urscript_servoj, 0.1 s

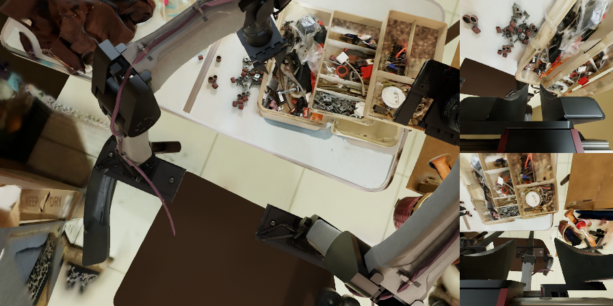R joints -12 85 111 -88 -5 -11, 268 -277 316, 48 -1 -88, 0 -100 1, 87. L joints -26 107 102 -72 6 -74, 325 13 175, 14 -19 -97, 72 -66 23, 26. Camera 9 -19 853, 14 6 -99, 39 -92 0
servoj([-0.2022, 1.4777, 1.9390, -1.5414, -0.0877, -0.1872]) # right
rq_move(0) # right
servoj([-0.4592, 1.8677, 1.7739, -1.2653, 0.1057, -1.2922]) # left
rq_move(180) # left

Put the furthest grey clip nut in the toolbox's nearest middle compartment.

servoj([-0.3132, 1.7992, 1.6239, -1.2469, 0.1395, -0.9344]) # left
rq_move(182) # left
